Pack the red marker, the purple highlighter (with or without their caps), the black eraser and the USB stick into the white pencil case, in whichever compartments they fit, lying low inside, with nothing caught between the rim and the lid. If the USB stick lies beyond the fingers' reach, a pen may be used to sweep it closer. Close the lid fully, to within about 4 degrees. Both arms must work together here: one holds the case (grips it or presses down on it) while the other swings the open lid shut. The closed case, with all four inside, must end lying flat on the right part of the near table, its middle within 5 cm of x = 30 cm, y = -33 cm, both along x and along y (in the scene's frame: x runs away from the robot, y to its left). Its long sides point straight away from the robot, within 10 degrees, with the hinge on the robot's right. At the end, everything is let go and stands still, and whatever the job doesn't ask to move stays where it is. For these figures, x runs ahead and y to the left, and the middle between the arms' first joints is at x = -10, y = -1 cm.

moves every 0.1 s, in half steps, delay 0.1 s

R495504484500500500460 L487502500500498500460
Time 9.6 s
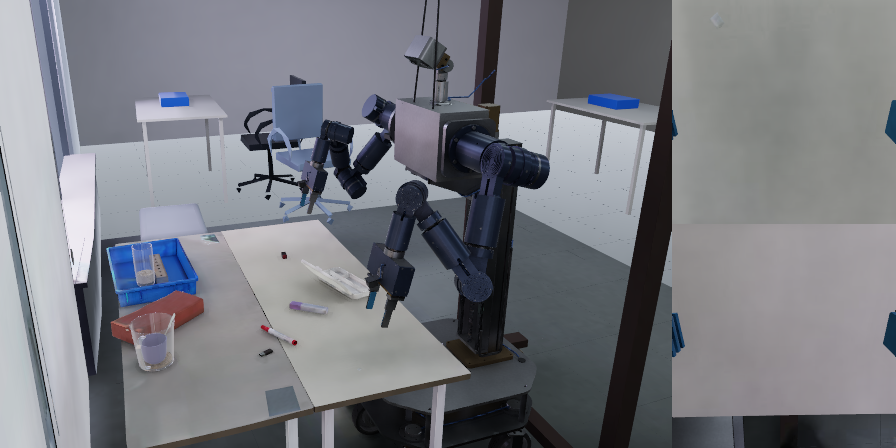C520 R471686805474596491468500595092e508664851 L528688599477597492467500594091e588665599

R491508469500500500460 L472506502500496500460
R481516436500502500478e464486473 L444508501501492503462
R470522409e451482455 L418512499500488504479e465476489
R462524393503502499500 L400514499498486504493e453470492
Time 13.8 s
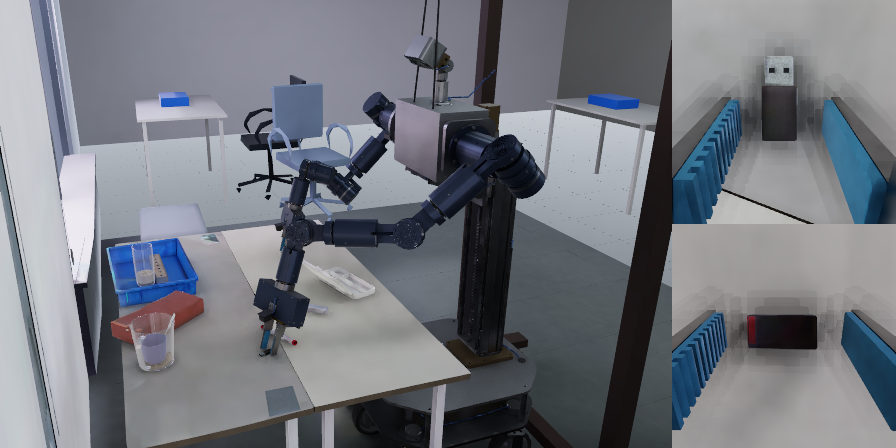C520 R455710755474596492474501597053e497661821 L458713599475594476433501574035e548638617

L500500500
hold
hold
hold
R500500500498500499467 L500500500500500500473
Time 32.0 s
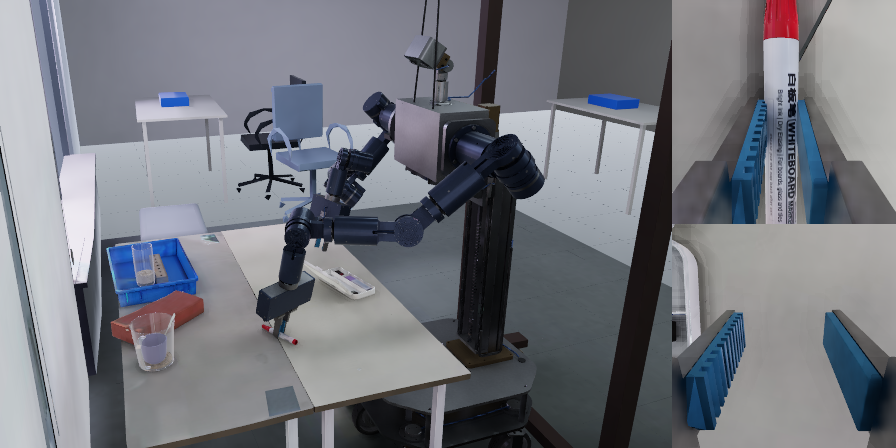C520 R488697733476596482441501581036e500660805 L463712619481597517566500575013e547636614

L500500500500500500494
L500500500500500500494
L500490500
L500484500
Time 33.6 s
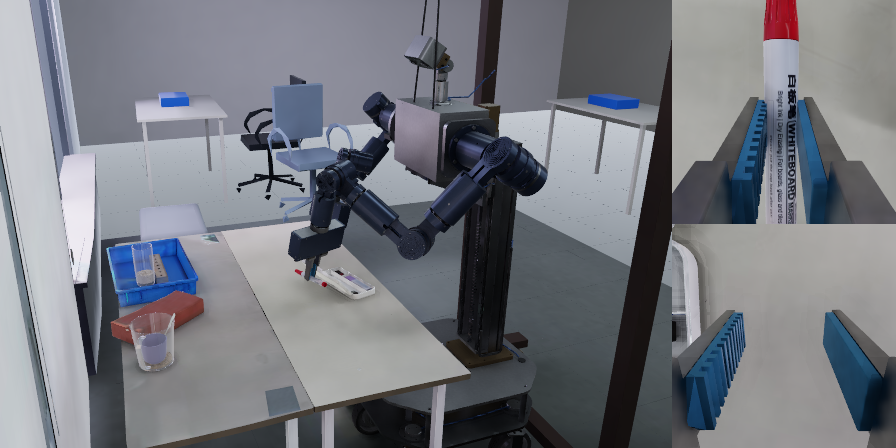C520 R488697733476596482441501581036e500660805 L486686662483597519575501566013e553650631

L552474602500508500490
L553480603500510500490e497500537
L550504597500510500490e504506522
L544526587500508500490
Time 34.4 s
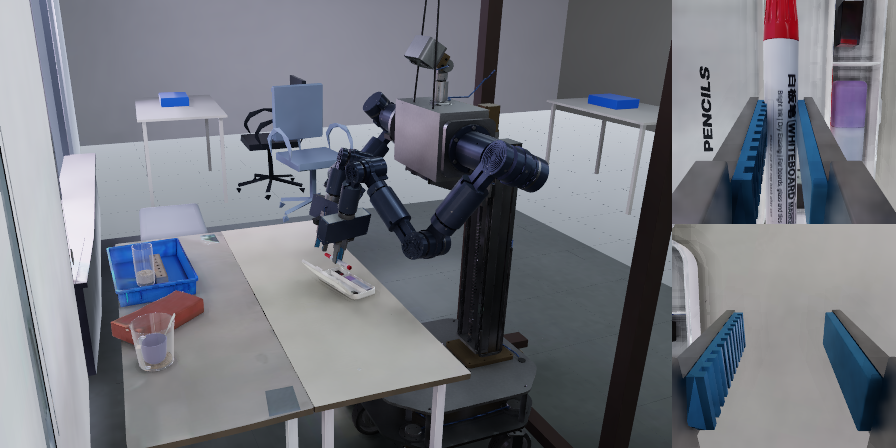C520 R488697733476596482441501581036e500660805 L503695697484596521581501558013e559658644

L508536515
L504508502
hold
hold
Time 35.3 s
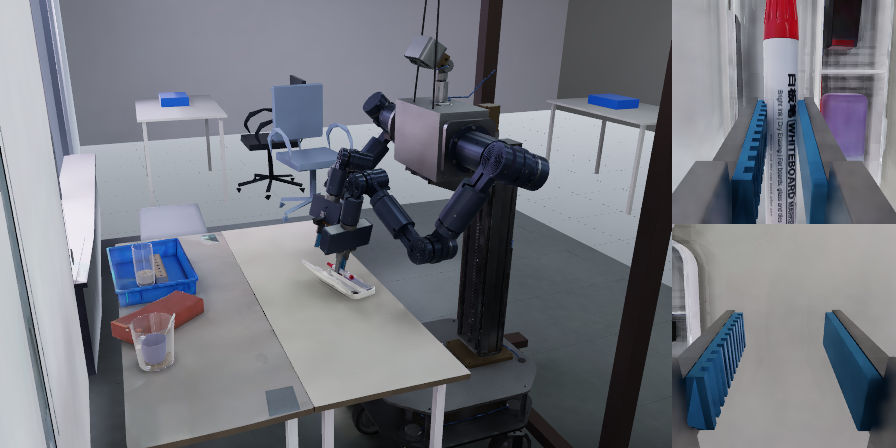C520 R488697733476596482441501581036e500660805 L504703699484597520582501558012e563662645

L497536501e518514513
L499534502e521516517
L501526503
L500518500
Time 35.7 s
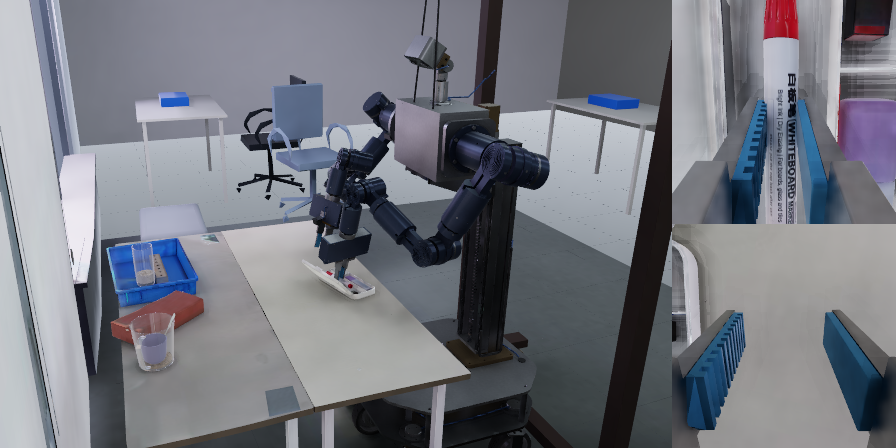C520 R488697733476596482441501581036e500660805 L503710699485597520582501558013e565664646

L500508500
hold
hold
hold
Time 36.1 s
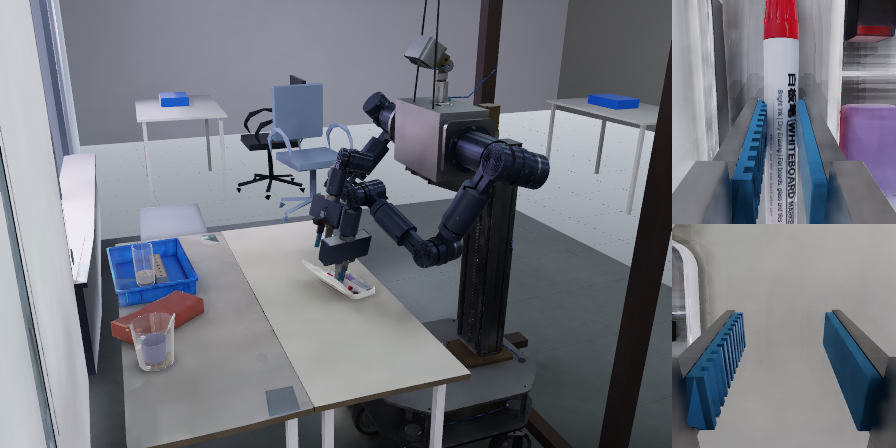C520 R488697733476596482441501581036e500660805 L503711699485597520582501558012e566664646

R500502500500500500480 L500500500500500500514
R500500500499500502480 L501498498500500500506
R500500500499500502494 L500494500
L500494500
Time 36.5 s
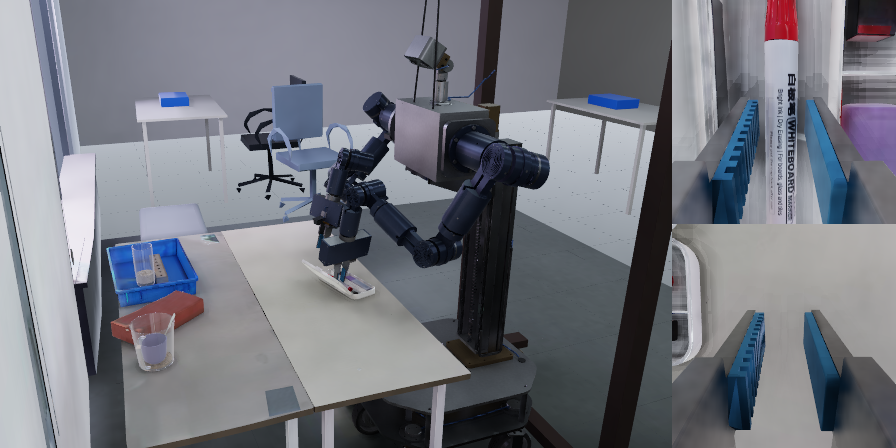C520 R488697733476595482440501580018e500660805 L504711699485597520582501558019e566664647

L500478500e501498516
L501462498e496494521
R502500496 L517450493507498504500
R503502490 L531442487513498509500
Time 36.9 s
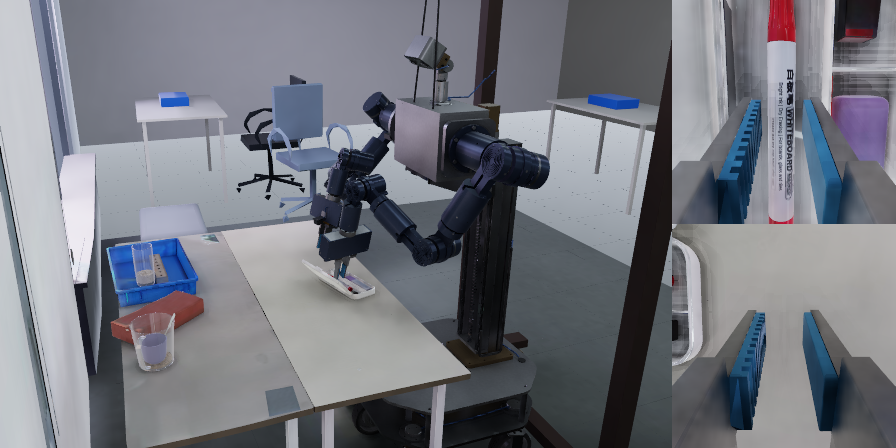C520 R488697733476595482441501580018e500660804 L505703699483596523582501558018e569666647

R506504474 L553446475523496516500
R510504462499502502500 L572454464530494520500
R514506451 L572466464527494518500
R515508443499502502500 L565474470523494516500e605544488
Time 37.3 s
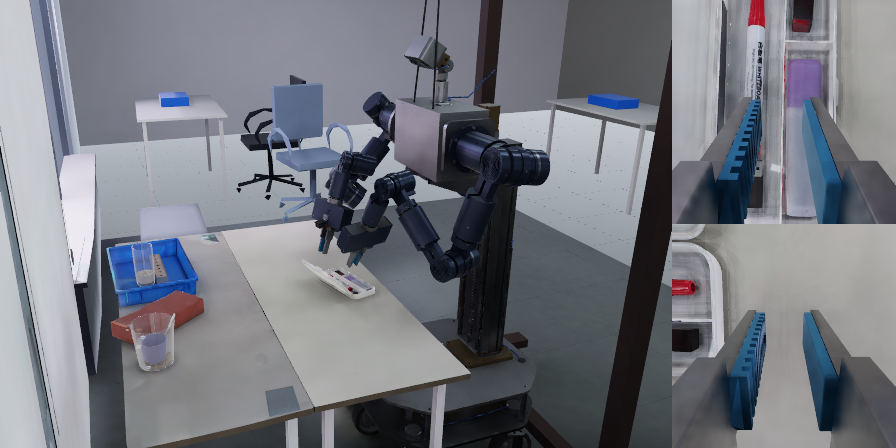C520 R490699726476595482441500581018e502659799 L518692692470587539579500561018e581674642

R514506446 L535488484513498509500e567526514
R512506459497502501500 L509502496
R506504479
R502500496
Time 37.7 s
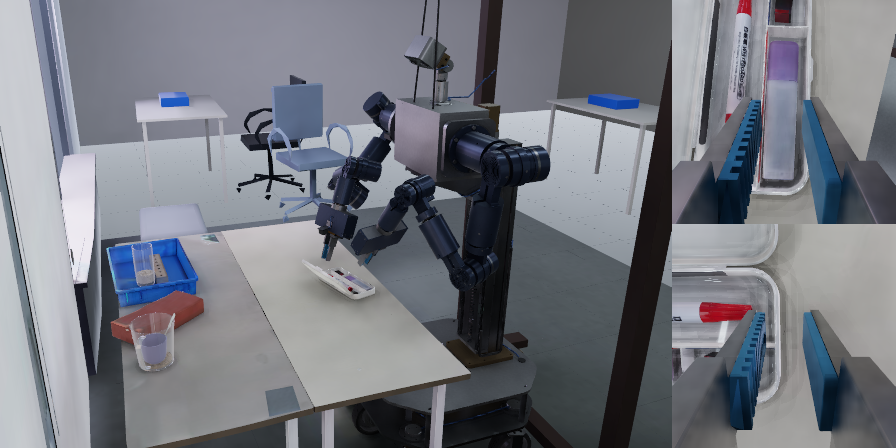C520 R493700717475595481443501582018e504657793 L522691690466583544579500562018e591678641

hold
hold
R498506499
R496514498
R495526497
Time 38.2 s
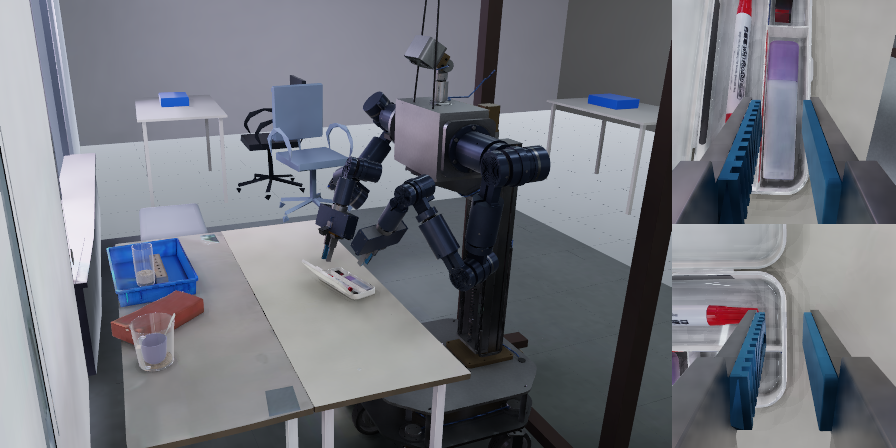C520 R493700716475595480443502582018e504658793 L522691690466583544579500562018e591678641

R496536496
R496536498503498499500
R498532499
R500524500
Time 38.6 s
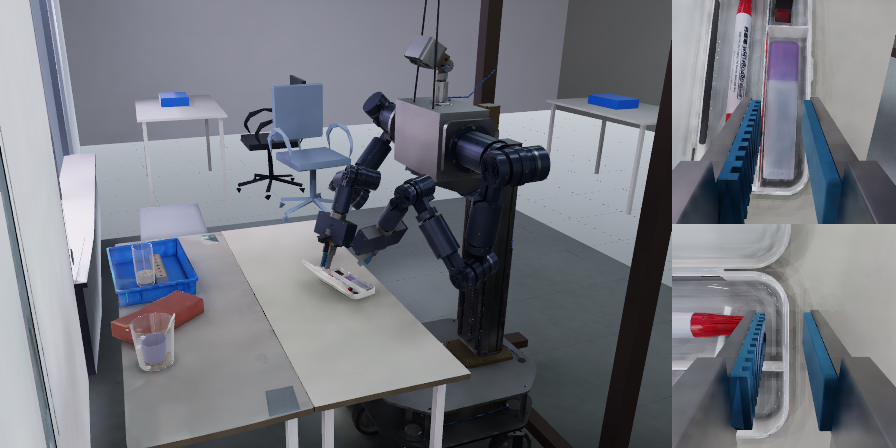C520 R492708716475595481442501581018e505659794 L522691690466583544579500562018e591678641

R502518501
R499508502
hold
hold
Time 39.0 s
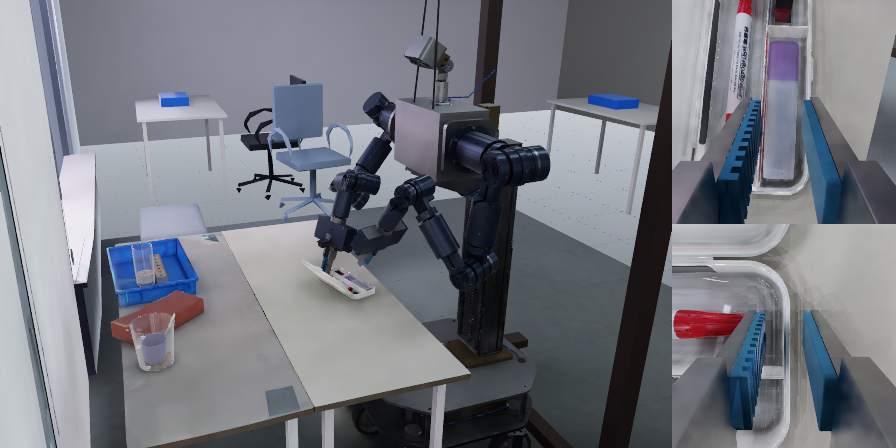C520 R492710716475595481442501581018e505659795 L522691690466583544579500562018e591678641

hold
R500500500499500502483 L500500500500500500482
R500500500500500500483 L500500500500500500482
hold
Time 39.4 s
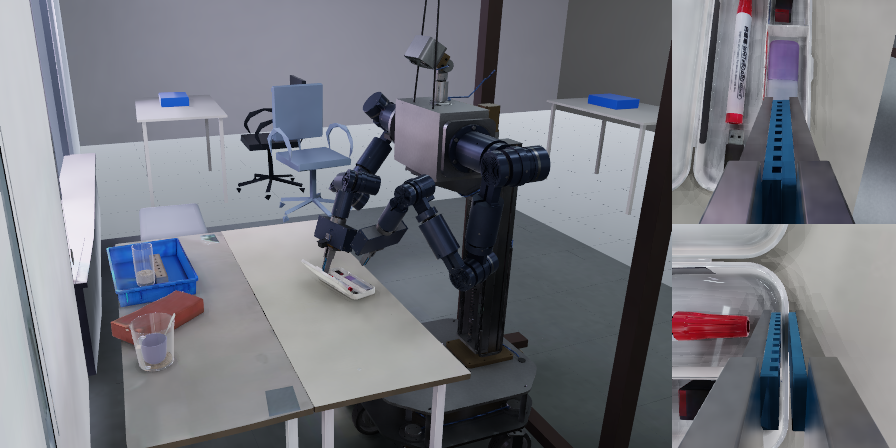C520 R492710716475595481442500581004e505660795 L522691690466583544579500562000e591678641

hold
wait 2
R500496500
R500494500
R499490506500506500497 Le507500526
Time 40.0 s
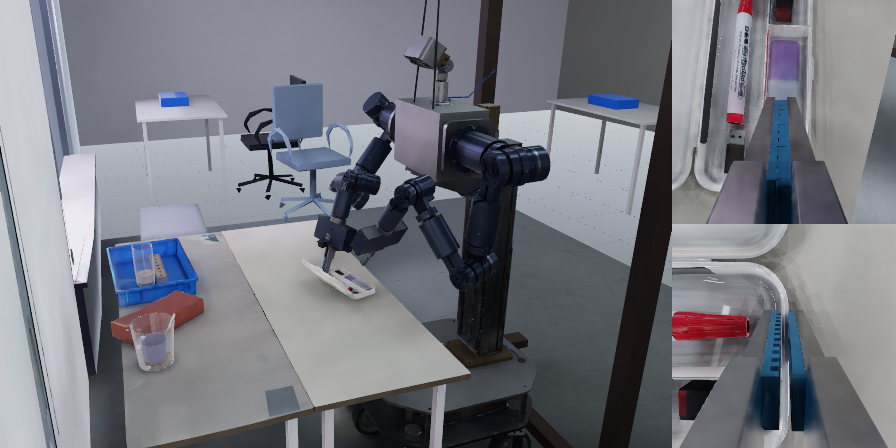C520 R492710716475595482442500581004e505660795 L522691690466583544579500562000e592678642

R497486514500512500497 Le508500533
R496490530500524500497
R495494540500534500497
R494496551500542500497
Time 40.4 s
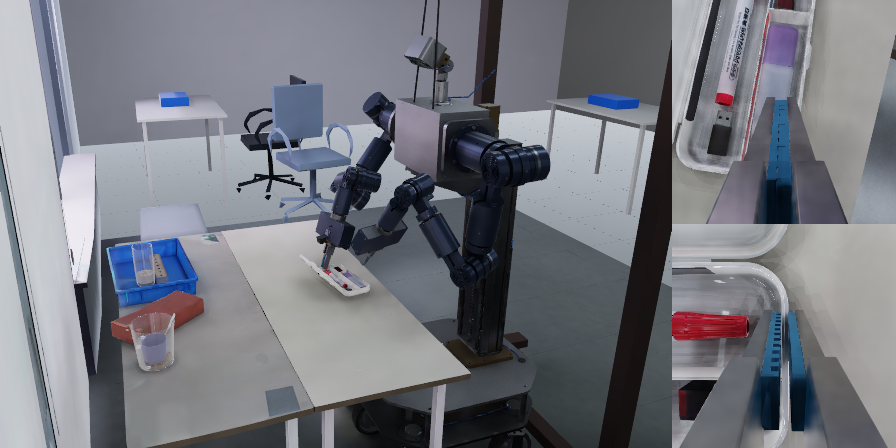C520 R491708722472595487457500590004e507661796 L522691690465583544579500562000e592678645

R492498556500546500497 Le509498536
R493500559500546500497 L495500506e511498539
R494500557500548500497 L489500512504498502500
R494500557500548500497 L478502522506500505500
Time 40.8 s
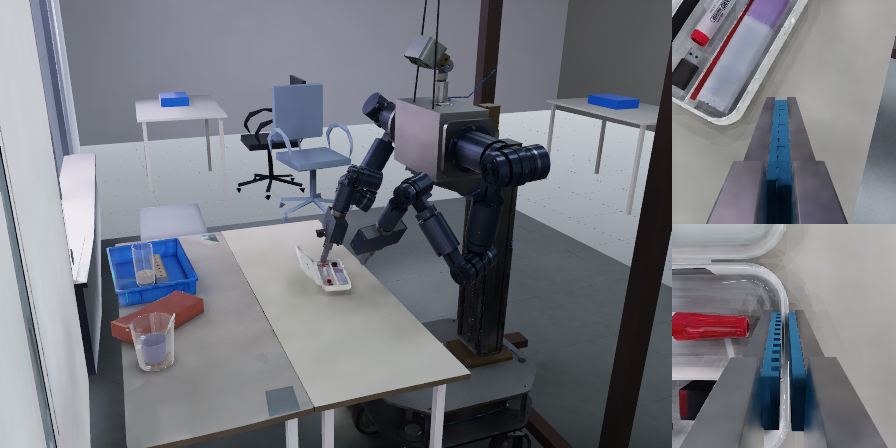C520 R489708735469595497493501600004e511665798 L521691692465582545578500562000e593678648

R493500559502548501497 L469504531509500509500
R493500559502548501497 L460504536511500510500
R494500557500546500497 L455504540512500511500
R495500558500548500497 L453504544512500511500
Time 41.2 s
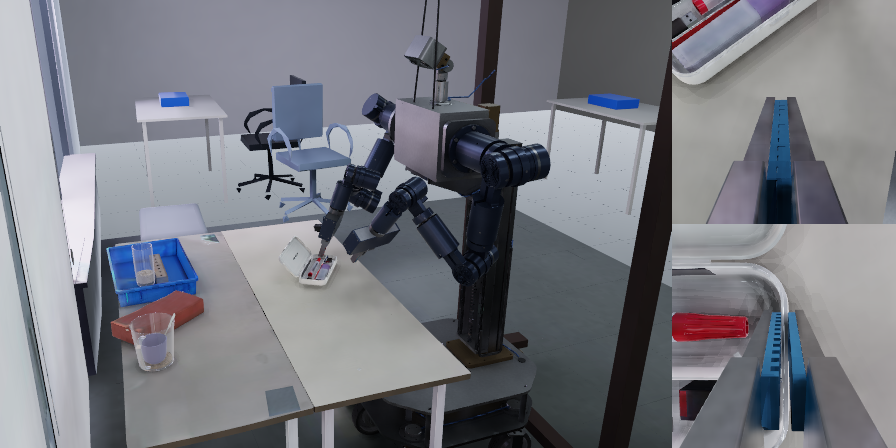C520 R487708748470595509529500596004e515668800 L512692699459576551578501562000e595678650

R495500558500548500497 L456504543512500511500
R493500559500548500497 L456504543512500511500
R493500559500548500497 L454506542512500511500
R495500558500546500498 L454504542512500511500
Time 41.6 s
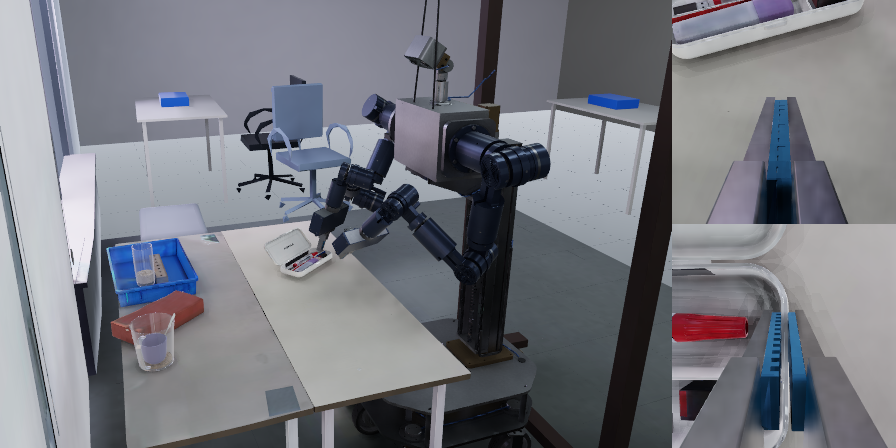C520 R486708761475595519562501578004e518670802 L503693709453567558578501562000e596678652

R495500558500546500497 L454504542512498511500
R494500557501548498497 L453504544512500511500e494498499
R494500557501548498498 L453504544512500511500e488498494
R494502546500540500498 L456502538512500513500
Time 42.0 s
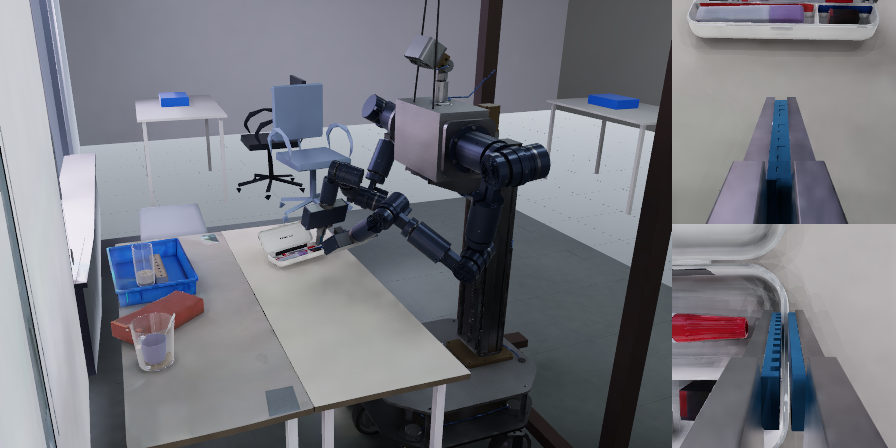C520 R485708773484595526586500551004e521671804 L493693719448557564578500563000e594677653

R496506538500532500497 L458504539510500512500
R498510526500520500498 L463502533509500509500
R500512513500510500498 L470500528507500508500e483496494
R499510506 L482500513504500506500e488498487
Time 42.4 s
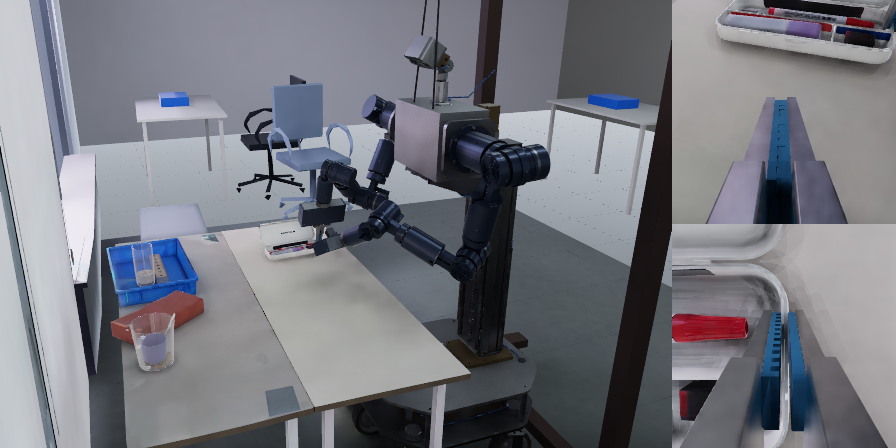C520 R484709778489595528593500536004e522672806 L485694726445548568578500563000e592677652

R499508502 L495502502
R500504500
hold
hold
